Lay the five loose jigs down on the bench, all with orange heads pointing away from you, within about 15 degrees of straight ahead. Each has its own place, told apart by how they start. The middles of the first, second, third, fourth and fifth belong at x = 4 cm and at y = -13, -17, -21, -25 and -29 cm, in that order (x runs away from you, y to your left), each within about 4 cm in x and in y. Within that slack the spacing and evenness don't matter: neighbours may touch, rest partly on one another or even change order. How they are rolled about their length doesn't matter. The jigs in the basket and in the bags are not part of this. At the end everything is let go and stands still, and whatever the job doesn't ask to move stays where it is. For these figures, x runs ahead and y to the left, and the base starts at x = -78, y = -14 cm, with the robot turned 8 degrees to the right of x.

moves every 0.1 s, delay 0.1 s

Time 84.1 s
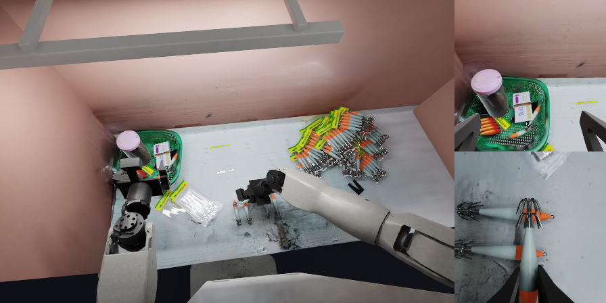C563 R525735310460590483461500592016e616634254 L443655317488539591599502512089e467641160 E494566

R512498498501453499490
R508495503502454500490
R503493502501454501490
R501493501501454501490
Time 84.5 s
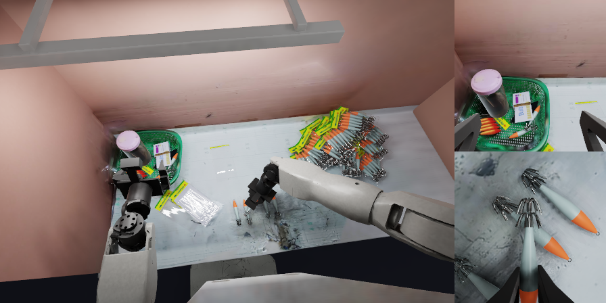C563 R531736306480590462412500548016e612629266 L443655317488539591599502512089e467641160 E494566

R503495499501454501490
R503496499501460500490e482494518
R502496500501465500490e484494516
R501499500500476500490
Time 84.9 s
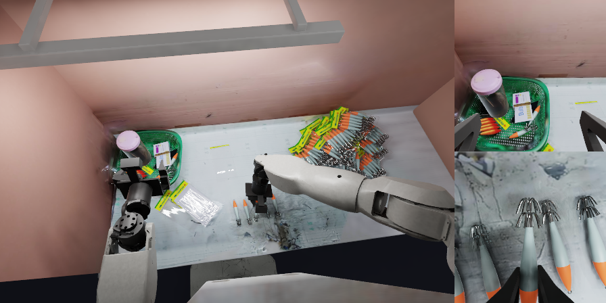C563 R534735304503591458400500492016e607627273 L443655317488539591599502512089e467641160 E494566

R501500502500485500490
R500503504501493500490
R500506504501496499490e492493511
R500509501e491493511
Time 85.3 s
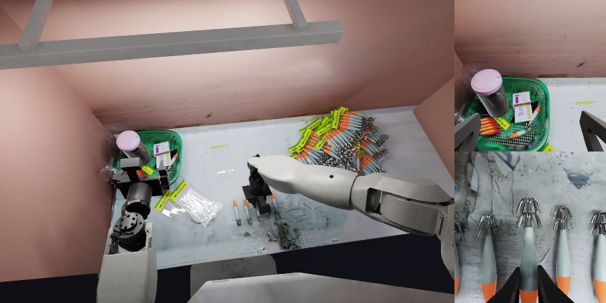C563 R534738303509591459402500478016e604627276 L443655317488539591599502512089e467641160 E494566

R499507505
R497504508
R498505506
R499504502
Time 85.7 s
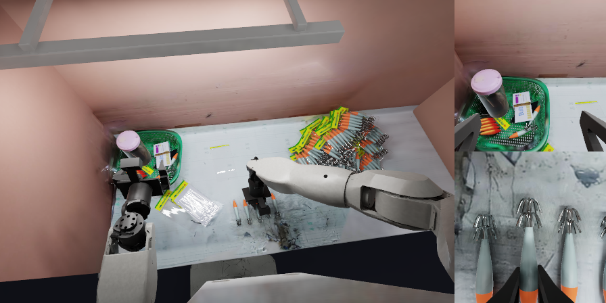C563 R534741304509591459402500478016e601626278 L443655317488539591599502512089e467641160 E494566

R499503500
R499503500
R500503501
R500503500
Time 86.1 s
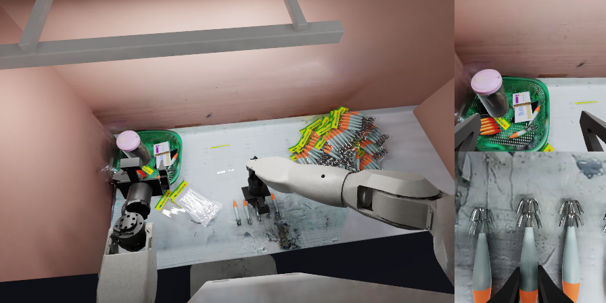C563 R534742305509591459402500478016e600627278 L443655317488539591599502512089e467641160 E494566

R499502499
R499501498
R499500499
R500500499500499500519
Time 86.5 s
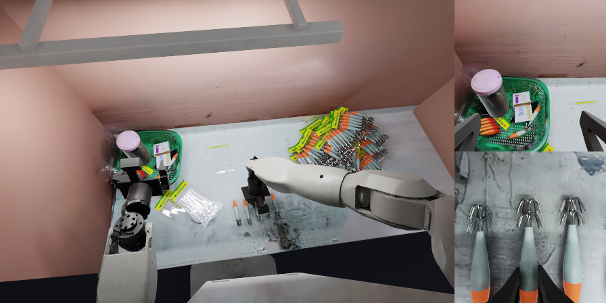C563 R534743305509591459402500478016e599627278 L443655317488539591599502512089e467641160 E494566

R500500499500499500519
R500500499499500500515
hold
hold
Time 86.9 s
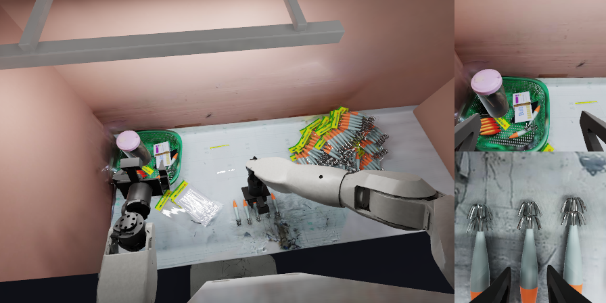C563 R534743305510591459403500478032e599627278 L443655317488539591599502512089e467641160 E494566

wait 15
R503496498
R505494497
R505482498
R506472501
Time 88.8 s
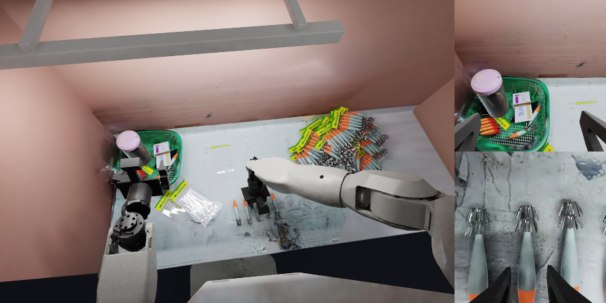C563 R534741303510590458403500477032e602626278 L443655317488539591599502512089e467641160 E494566

R503459502508500501500
R502450507516500503500
R502449504524500506500
R506455501529501507500
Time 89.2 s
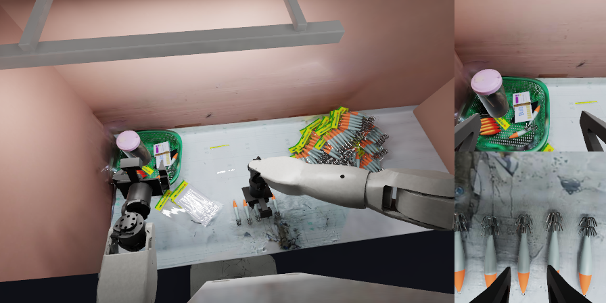C563 R533725304506597476403500477032e615621276 L443655317488539591599502512089e467641160 E494566

R506468497523501506500
R506481491515500504500
R504493495507501501500
R502496498e504501492
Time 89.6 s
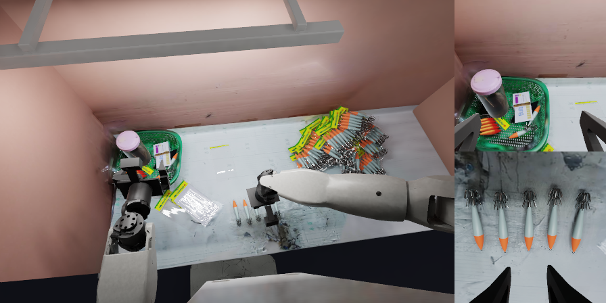C563 R534717302500600500403500477032e627617271 L443655317488539591599502512089e467641160 E494566

R501497501e501502495
R501498501
R502498499
R502498499
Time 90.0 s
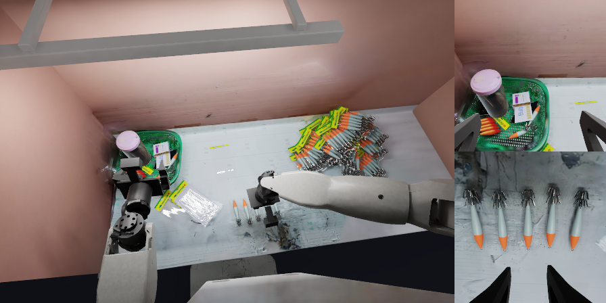C563 R534717303500600500402500478032e628617270 L443655317488539591599502512089e467641160 E494566

R501498500
R501498501
R501498501
hold
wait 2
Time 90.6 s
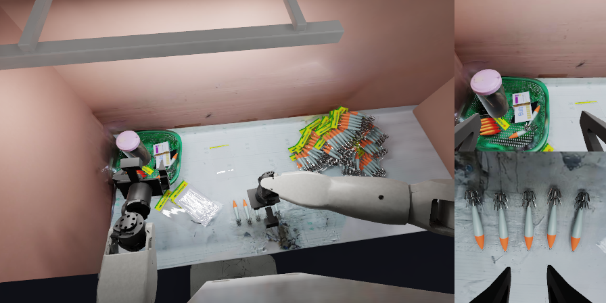C563 R534717303500600500402500478032e628617270 L443655317488539591599502512089e467641160 E494566

hold
hold
hold
hold
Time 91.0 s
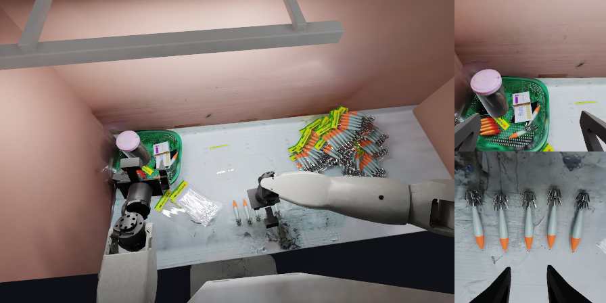C563 R534717303500600500402500478032e628617270 L443655317488539591599502512089e467641160 E494566

hold
hold
hold
hold
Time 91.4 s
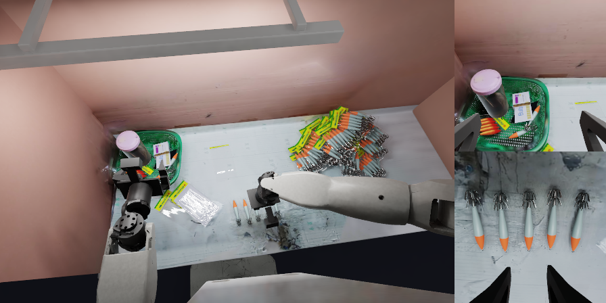C563 R534717303500600500402500478032e628617270 L443655317488539591599502512089e467641160 E494566

hold
hold
hold
hold
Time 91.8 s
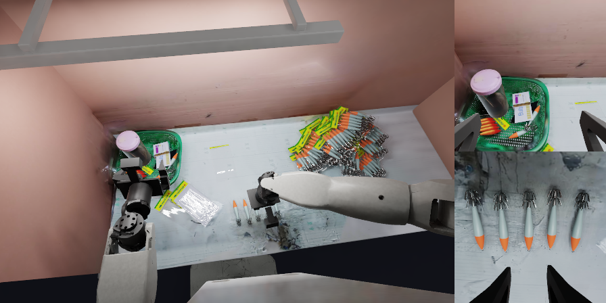C563 R534717303500600500402500478032e628617270 L443655317488539591599502512089e467641160 E494566

done
